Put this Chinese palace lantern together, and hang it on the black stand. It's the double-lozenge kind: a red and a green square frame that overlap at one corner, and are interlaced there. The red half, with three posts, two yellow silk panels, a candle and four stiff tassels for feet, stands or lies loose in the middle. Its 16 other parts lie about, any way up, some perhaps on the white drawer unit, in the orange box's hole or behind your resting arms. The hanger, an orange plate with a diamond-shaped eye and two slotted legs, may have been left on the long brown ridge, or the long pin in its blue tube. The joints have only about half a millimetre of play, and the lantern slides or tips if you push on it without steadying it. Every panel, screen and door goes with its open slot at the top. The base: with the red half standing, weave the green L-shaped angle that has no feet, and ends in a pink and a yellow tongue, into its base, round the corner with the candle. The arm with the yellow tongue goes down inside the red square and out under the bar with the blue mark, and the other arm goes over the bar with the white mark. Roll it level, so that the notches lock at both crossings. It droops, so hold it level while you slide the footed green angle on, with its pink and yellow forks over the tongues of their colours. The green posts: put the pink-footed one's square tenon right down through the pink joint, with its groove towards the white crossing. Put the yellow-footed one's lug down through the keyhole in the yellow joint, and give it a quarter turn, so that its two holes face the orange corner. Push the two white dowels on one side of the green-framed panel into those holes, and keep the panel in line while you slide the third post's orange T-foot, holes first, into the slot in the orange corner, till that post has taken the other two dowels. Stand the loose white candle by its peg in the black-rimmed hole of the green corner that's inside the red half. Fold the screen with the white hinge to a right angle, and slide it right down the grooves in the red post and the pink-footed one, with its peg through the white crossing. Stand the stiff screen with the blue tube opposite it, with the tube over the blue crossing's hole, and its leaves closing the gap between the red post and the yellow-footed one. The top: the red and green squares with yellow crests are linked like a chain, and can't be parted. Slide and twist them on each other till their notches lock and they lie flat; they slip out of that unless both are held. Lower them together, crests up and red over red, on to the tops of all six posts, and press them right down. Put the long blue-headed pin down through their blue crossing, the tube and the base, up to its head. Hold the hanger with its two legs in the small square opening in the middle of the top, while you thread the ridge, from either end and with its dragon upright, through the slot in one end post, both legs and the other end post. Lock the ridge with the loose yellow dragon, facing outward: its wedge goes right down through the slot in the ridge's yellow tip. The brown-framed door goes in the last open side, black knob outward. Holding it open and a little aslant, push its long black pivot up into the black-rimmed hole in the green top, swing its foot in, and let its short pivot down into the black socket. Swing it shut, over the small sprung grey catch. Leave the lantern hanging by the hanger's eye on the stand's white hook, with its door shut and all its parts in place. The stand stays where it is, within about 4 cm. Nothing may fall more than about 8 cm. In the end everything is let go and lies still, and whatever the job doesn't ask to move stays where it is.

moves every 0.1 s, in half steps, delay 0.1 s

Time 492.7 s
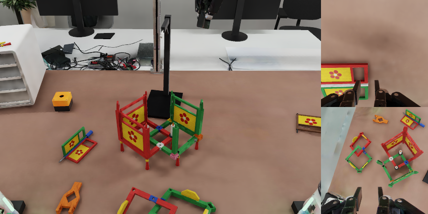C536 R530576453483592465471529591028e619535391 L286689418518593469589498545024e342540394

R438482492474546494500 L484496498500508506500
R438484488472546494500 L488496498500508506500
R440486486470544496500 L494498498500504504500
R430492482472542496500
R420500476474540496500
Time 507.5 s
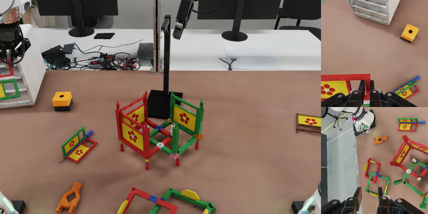C536 R510582445468582452511554584028e611536391 L380607450469592523581513557008e382557318

L592464498510502492492
L598464499512502490492
L610462499514504488492
L590470496510504490492
L592470494510504490492
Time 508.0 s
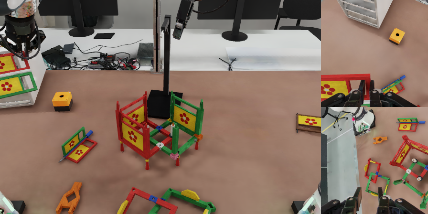C536 R510582445468582452511554584028e611536391 L393601451470591530581507558008e382558317

L596470495512504488492
L610466495514504486492
L590474494510504488492
L594474494512504488492
L598474497512504486492
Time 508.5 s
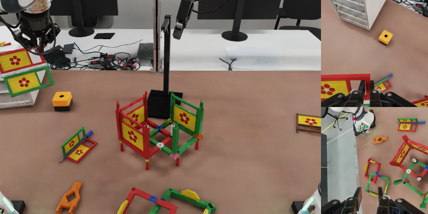C536 R510582445468582452511554584028e611536391 L406596450473589537581500558008e383559316

L612472497514504484492
L592476498512504488492
L596476499512506486492
L602478497514506484492e512506498
L614476497514506482492
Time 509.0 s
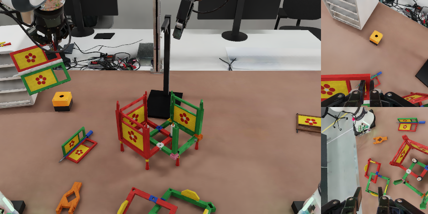C536 R510582445468582452511554584028e611536391 L419591449477587543581493558008e384560315

L594482496512506484492
L598484495510506484492
L604484495512506482492
L616482495514506480492
L596486495510506484492
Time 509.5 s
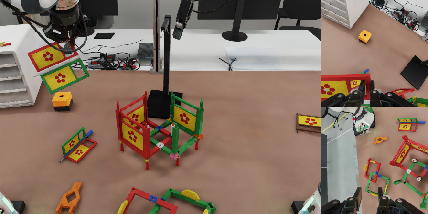C536 R510582445468582452511554584028e611536391 L433588448483585550580483557008e384561315

L598488493510506482492
L602488493510506480492
L614488491512508476492
L592492494510506482492
L594494490510506480492
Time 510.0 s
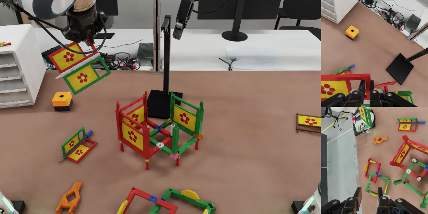C536 R510582445468582452511554584028e611536391 L448586446491582556579472554008e385562314

L598494489510506476492
L612494487512506472492
L588496490510506478492
R496508496 L590500486510506476492
R494514490 L594504486510508472492
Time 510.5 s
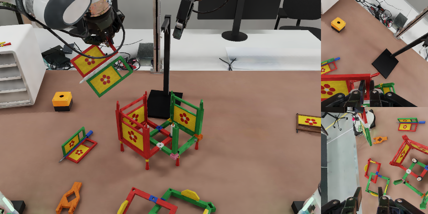C536 R510582445468582452511554584028e611536391 L463585443501579561576460551008e387563314

R492522486 L606506485512508468492
R490528482 L604516485512508464492
R488532482 L592522484510508464492
R488530482 L574526488508506468492
R490526482 L554524494508504472492
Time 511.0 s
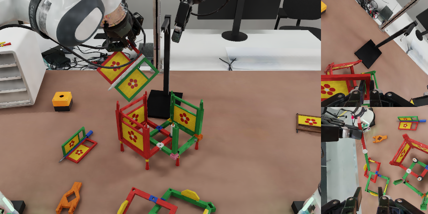C536 R509585444469582452511553584028e611536390 L480587440517574565570444545008e387565312

R492522482 L540522500506504474492
R492520482500500504500 L532520504504504476492
R494518480 L526520504504504478492
R494516480 L522518504504504478492
R496514480 L522518504502504480492
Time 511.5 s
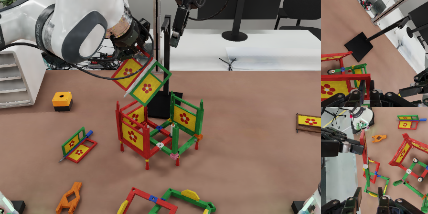C536 R508588443470583452511553584028e610536390 L487590439527569567563435542008e387566311

R496512480 L520518504502504480492
R498512480 L520518504502504482492
R498510480 L518516504502504484492
R500508480 L514512504500504488492
R500504482 L512508504500504490492
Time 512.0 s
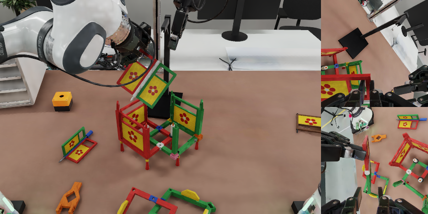C536 R507590442470583452511553584028e610536390 L489592440533566568558429540008e386567311

R502502482500500506500 L510506504498504492492
R502502482500500506500 L510506502498504492492
R502502482500500506500 L510506502498504492492
R504500480498500506500 L508506502500504494492
R506498484 L506506502
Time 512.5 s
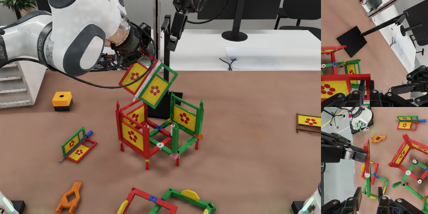C536 R507590442469583453510552585028e612536390 L490593440535565567556427541008e386567311

R506498492 L504504502
R504498498
hold
R496502504
R494502504
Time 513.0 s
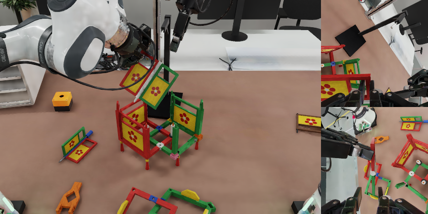C536 R508590440467581452509553584028e616535390 L490594440537564567556427540008e386567311

R494502504
R496502504
R496502506
R496502506
R496502506
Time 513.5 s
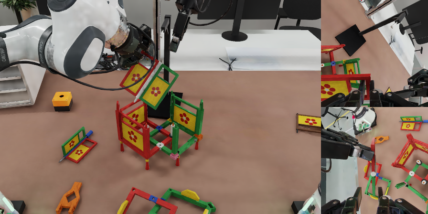C536 R508590440467581452509553584028e616535390 L490594440537564567556427540008e386566311

R496502506
R496502506
R498500506
R498498504
R498496504
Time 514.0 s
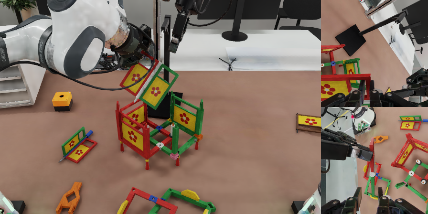C536 R507591440468582452510553584028e615535390 L490594440537564567556427540008e386566311

R500496504
hold
hold
hold
hold
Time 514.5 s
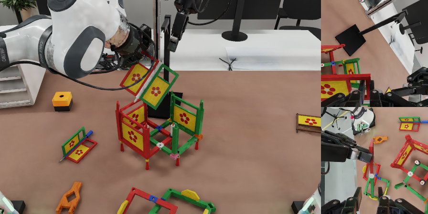C536 R507590440468582453510552585028e614535390 L490594440537564567556427540008e386566311

hold
hold
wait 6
R492518488
R486534480
R484538476
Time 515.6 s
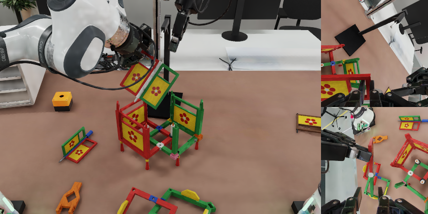C536 R507591440468582453510553584028e614535390 L491593440537564567556427539008e386566311

R482544474
R482542474
R486538474500498504500
R488532474
R488528476
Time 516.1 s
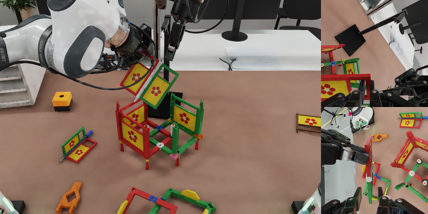C536 R505597437470583452511553584028e613536389 L491593440537564567556427539008e386566311

R490522480502498506500
R490522480502498506500
R490522480502498506500
R492522478
R494520480
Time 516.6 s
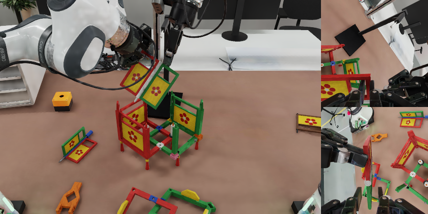C536 R503600436470583453511552585028e613536389 L491593440537564567556427539008e386566311

R496516482
R498510484500498506500
R498508486500498506500
R498506486500498506500
R500504486500498506500
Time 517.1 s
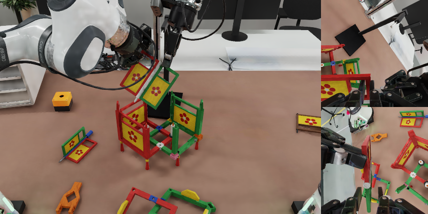C536 R503602435470583453511552585028e613536389 L491593440537564567556427540008e386566311

R502500486
R506494490
R506492494
R506494498
R504498502
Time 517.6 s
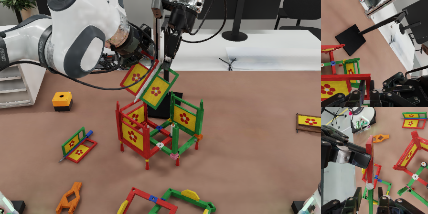C536 R503602433468582452508553585028e615535389 L490593440537564567556427540008e386566311

hold
R498504504
R498506504
R498504504
R498504504
R498504504
R498504504
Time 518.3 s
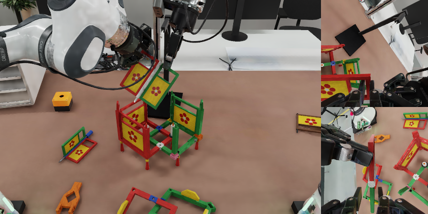C536 R503602433468582452508553585028e616535389 L491593440537564567556427540008e386566311

R498502504
R498502504
R498502504500500498472
R498502504500500498472
R498502504500500498473
R498498504500500500488
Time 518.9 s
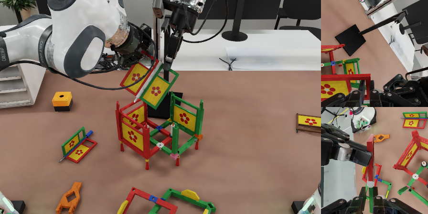C536 R503602433468582452508552585010e616535389 L490593440537565567556427540008e386566311

R498496502500500500493
R498496502500500500493
R498496502500500500493
R498496502
R498496502
R498496502
hold
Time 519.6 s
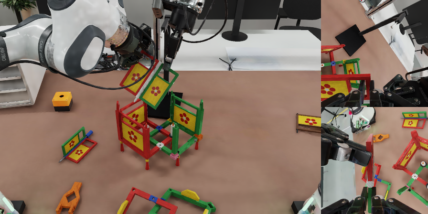C536 R503602433468582453508552585007e615535389 L490593440537565567556427540008e386566311

hold
hold
L502500496
L502500496
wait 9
R498498498494508496493
R500498496488516492493
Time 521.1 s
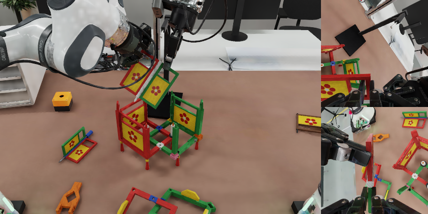C536 R503602433469582452509552585007e615535389 L490593440537564567555427540008e386566311

R500496494484522488493
R500496494480526486493
R498496494480526484493
R498496494480528484493
R496496496482528484493
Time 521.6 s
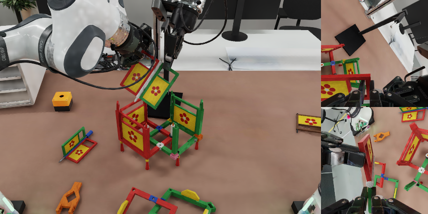C536 R503601432468579448522560577007e614535389 L491593440537564567556427540008e386566311

R496496496482528484493
R496496496480528484493
R496496496480528482493
R496496496480528482493
R496496498480528482493
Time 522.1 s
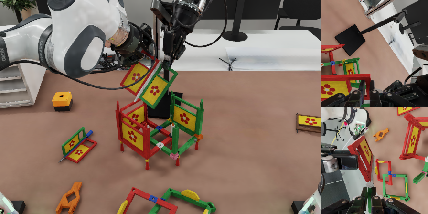C536 R503600431466575444540566564007e613536389 L491593440537564567556427539008e386566311

R496496498480528484493
R496496498482528484493
R494496498482528484493
R494496498480530484493
R494496498480530484493
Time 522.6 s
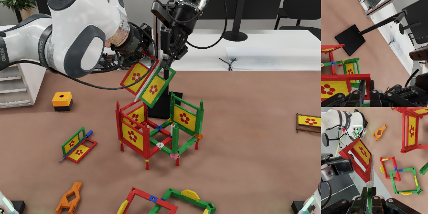C536 R502599430464572441555568548007e612536389 L491593440537564567556427539008e386566311

R494496498480530484493
R494496498480530484493
R494496498480530486494
R494496500478530486493
R494496500478532486493
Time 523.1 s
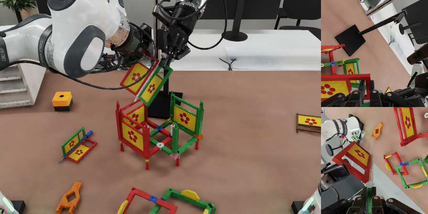C536 R501598430461568438568566530007e612536390 L491593440537564567556427539008e386567311

R494496500478532486494
R494496500480532486494
R494496500480532486494
R494496500480532486494
R496496500480532488494
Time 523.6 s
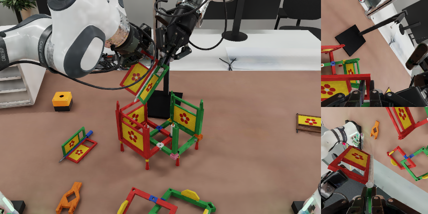C536 R500598430457565437578562510007e612536390 L490593440537564567556427540008e386567311

R496494500480532488493
R496494500480534488494
R498494498480534488494 L504498498
R498492498480534488494 L504498498
R498492498480534488493 L504498498
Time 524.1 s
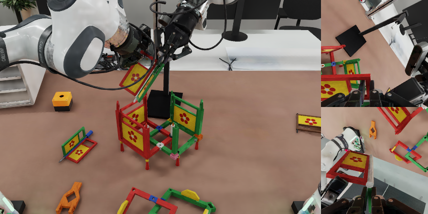C536 R498597430453562437584554490007e613536390 L490594440536565567556427540008e386567311

R498492498480534488494 L504498498
R498492500480534488494 L504498498
R498492500480534488494 L504498498
R498494500480534488494 L504498498
R500494498486526494494 L504498498
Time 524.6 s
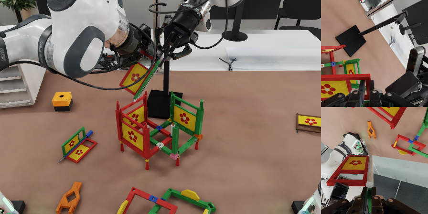C536 R497596431448559438585543470007e615535390 L490594440537564567556427540008e386567311

R502496498492518498494 L504498498
R502496498494514500493 L504498498
R502496498496512500494 L504498498
R502496498496512500494 L504498498
R502496498496512500494 L504498498
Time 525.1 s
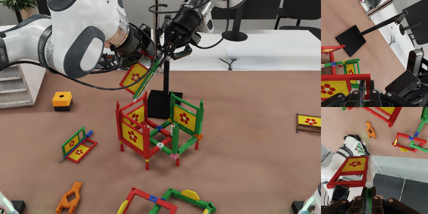C536 R497596431446558439584540464007e617535390 L490594440537564567556427540008e386567311

R504496498498510500494 L504498498
R502496498498506502493 L504498498
hold
hold
hold
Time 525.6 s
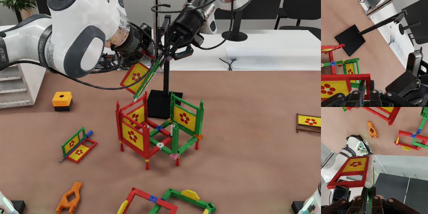C536 R497596430443556440582540459007e621535390 L491593440537564567556427539008e386567311

L498504502
L498504502
L498504502
L498504502
L498504502
L498504502
L498504502498500502514
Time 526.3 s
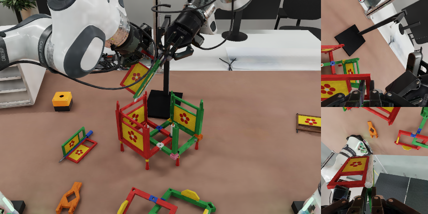C536 R497596430443556440582540459007e621535390 L491593440537564567556427539008e386567311

L498504502498500502510
L498504502498500502510
R504504496 L496500506
R506508490 L492496512
R506512488498496496493 L492496514
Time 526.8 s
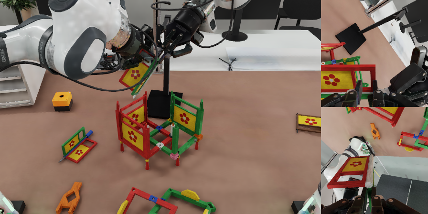C536 R496594432441556442581541458007e621535390 L492594438537565566557428539018e386566311

R508510490 L492494514
R508506492 L492494512
R506502494 L494494510
R506500498 L496496508
R504500500 L498498504
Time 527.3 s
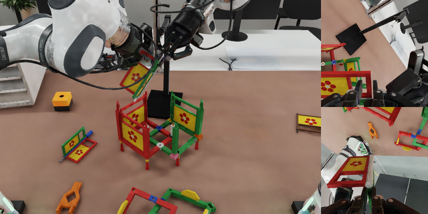C536 R496596430443557440582540459007e620535390 L491594440537565566556428540018e386566311

R504500500
R504498502
hold
hold
hold
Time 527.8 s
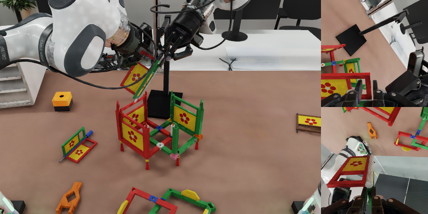C536 R497596430444557440583539460007e620535390 L491593440537565566556428540018e386566311

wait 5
L490486486
L482472470
L476458458
L468448444
L466448438
L462450436
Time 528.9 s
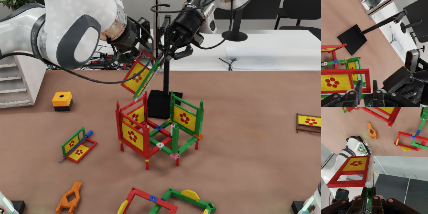C536 R497596431444557440583539459007e620535390 L489588436537566565558429540018e383567310

R502500498510490498493 L462454448498508504500
R502502498522480494493 L462456462492518510500
R500504500530470492493 L458476484484530518500
R496510504534466492493 L456494500480538522500
R492522510536464492493 L458528520476542522505
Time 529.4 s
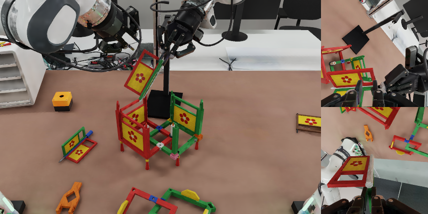C536 R500595430451564441587540470007e620535390 L481580430537570561565434537018e376567308

R488536516538462490493 L460554530474544522505
R484538514528470492493 L478554522478534516505
R484538514526472490493 L478568522480530514500
R486540514524472490494 L476576522482530514500
R488538514524472492494 L470576520484530514500
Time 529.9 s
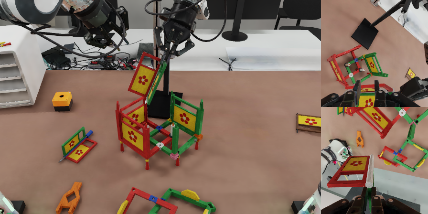C536 R501597431465576445592538493007e613536389 L472585437537581545579447530023e372556318

R488540514524470492494 L464580526484528514500
R490542512524468490493 L464584528484528512500
R490540512522470490494 L470580526486526510500
R490542512522468490494 L470584526486526510505
R490544512522468490493 L472586528486524510505
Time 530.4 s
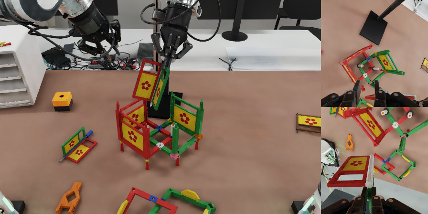C536 R502602432478584450594532512007e607537388 L464597444535588533587457523024e371548326

R492544512522468490493 L472586528486524510505
R490536510516474494494 L474588530488524510500
R488526506510482496493 L474590534488524510500
R488518504506488498494 L474588536490522510500
R488514504504490500494 L474588540490522510500
